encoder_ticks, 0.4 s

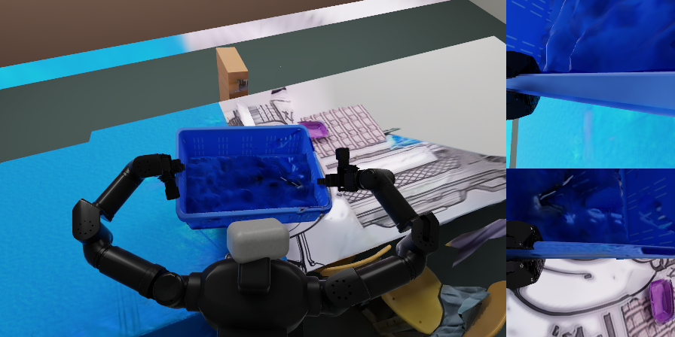R joints -94 -67 87 -93 -122 54 -25, 553 -291 294, 48 27 -84, 19 -96 -20, 4. L joints 78 111 86 -94 -39 -40 -53, 572 350 327, 53 0 -85, -20 97 -13, 5. Camera -194 6 1452, 57 1 -82, 3 -100 1
981,1282,3036,986,656,2658,1769,4,2939,3311,3023,982,1604,1590,1440,5

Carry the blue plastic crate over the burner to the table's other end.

972,1261,3029,1020,683,2683,1830,0,2940,3337,3027,958,1624,1629,1413,0
